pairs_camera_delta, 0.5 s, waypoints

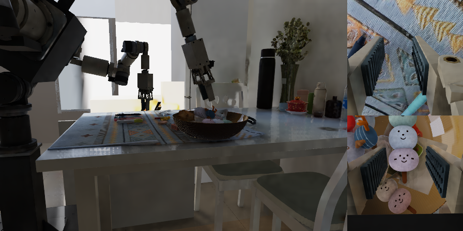R 114 -64 745, 32 91 26, 31 16 -94, 36. L -152 -43 1209, -2 98 22, 75 16 -65, 26. Camera 214, 0 -99 -17

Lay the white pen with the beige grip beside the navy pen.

R: position x=+0 y=+0 z=+0 grip=-1 | L: position x=+91 y=-13 z=+21 rotation rx=-2.0 ry=-33.0 rz=-6.8 grip=+1
